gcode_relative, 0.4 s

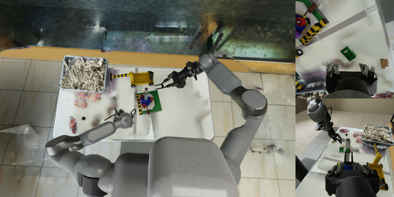R 523 -46 307, -25 73 -64, 94 33 1, 31. L 344 261 110, 27 27 -93, -91 38 -16, 70. Camera 70 47 1388, 32 0 -95, 5 -100 1

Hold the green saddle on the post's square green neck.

T1 G91 G1 X0.0 Y0.0 Z0.0 A0.0 B0.0 C0.0 S0.0
T2 G91 G1 X10.0 Y5.7 Z-8.6 A-9.9 B7.4 C20.1 S59.7
